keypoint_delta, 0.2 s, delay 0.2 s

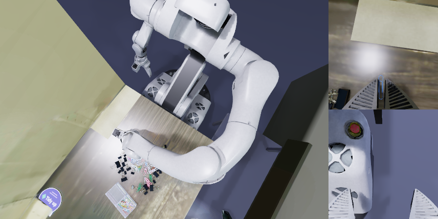R -163 1280 541, -5 100 -8, -83 0 55, 119. L -214 1029 34, -27 95 14, 45 0 89, 12. Base. Camera 1047, 0 98 18, 100 0 0

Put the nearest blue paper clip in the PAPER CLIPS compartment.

R500500500 L500502500496500492504500508 B500500500
